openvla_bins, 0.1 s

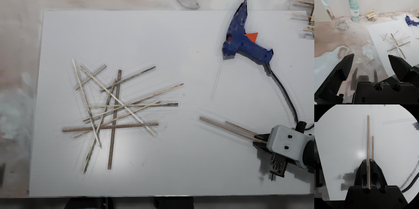R 213 76 685, -64 -13 76, 35 -93 14, 6. L -332 67 503, 29 -64 72, 93 35 -6, 82. Camera 688, 8 -14 -99

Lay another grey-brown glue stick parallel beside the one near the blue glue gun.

128 130 129 127 128 128 0 128 128 128 128 128 128 255
